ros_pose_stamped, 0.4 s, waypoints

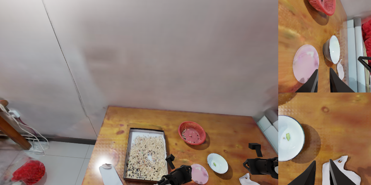R 432 -514 126, 43 1 -90, 0 -100 -1, 20. L 422 -211 100, 53 -74 -41, -2 -49 87, 17. Base. Camera 155 60 888, 74 -1 -67, -1 -100 1
right_pose: {position: {x: 0.4318, y: -0.5138, z: 0.1262}, orientation: {x: -0.976, y: 0.000, z: -0.219, w: 0.004}}
right_gripper: {position: 0.0201}
left_pose: {position: {x: 0.4217, y: -0.2114, z: 0.0996}, orientation: {x: 0.828, y: 0.132, z: 0.242, w: 0.488}}
left_gripper: {position: 0.0166}
base: {forward: 0.0000, left: 0.0000, turn_left: 0.000}

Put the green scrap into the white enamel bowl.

right_pose: {position: {x: 0.4318, y: -0.5139, z: 0.1262}, orientation: {x: -0.976, y: 0.000, z: -0.219, w: 0.003}}
right_gripper: {position: 0.0198}
left_pose: {position: {x: 0.4211, y: -0.2084, z: 0.1102}, orientation: {x: 0.829, y: 0.131, z: 0.243, w: 0.486}}
left_gripper: {position: 0.0180}
